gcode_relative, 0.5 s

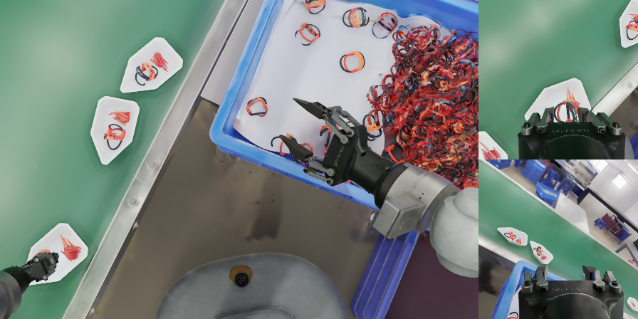R 376 -112 279, 69 58 -43, 70 -40 58, 60. L 242 338 77, 24 -8 -97, 22 -97 14, 38. Camera 205 -6 1055, 16 -3 -99, -16 -99 0

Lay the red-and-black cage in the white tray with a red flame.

T1 G91 G1 X0.0 Y0.0 Z0.0 A0.0 B0.0 C0.0 S60.5
T2 G91 G1 X-0.8 Y1.8 Z-1.4 A0.0 B0.0 C0.0 S0.0
